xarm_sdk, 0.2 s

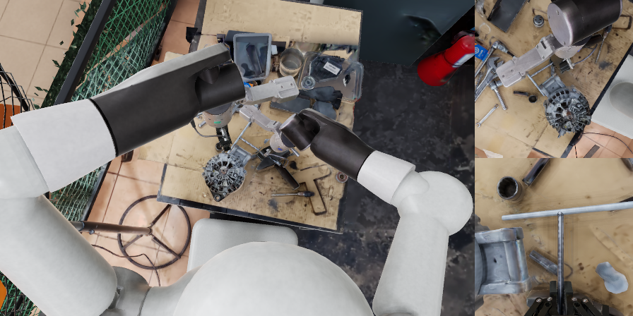R 421 2 59, 0 31 -95, 82 -54 -18, 8. L 372 110 367, 0 0 -100, -88 -47 0, 49. Camera 159 43 1103, 21 3 -98, 14 -99 0
right.set_servo_cartesian([421.1, 2.1, 58.5, -169.5, -15.1, 54.1])
right.set_gripper_position(102)
left.set_servo_cartesian([372.1, 110.4, 367.4, -179.8, -0.2, -62.1])
left.set_gripper_position(601)

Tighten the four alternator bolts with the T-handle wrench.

right.set_servo_cartesian([442.4, -8.3, 76.0, -172.8, -16.7, 55.0])
right.set_gripper_position(0)
left.set_servo_cartesian([372.2, 110.4, 367.3, -179.9, -0.2, -62.2])
left.set_gripper_position(588)
